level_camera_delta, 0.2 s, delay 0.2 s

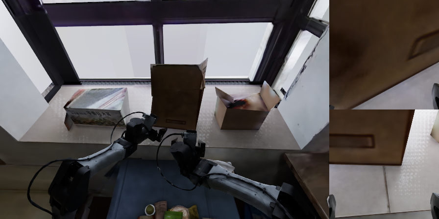R 85 640 441, 12 35 93, 99 -1 -12, 98. L -61 673 566, 59 33 74, 78 0 -62, 98. Camera 717, -3 70 72, 100 4 0

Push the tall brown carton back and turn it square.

R500500500500500500501 L505507522508501494501
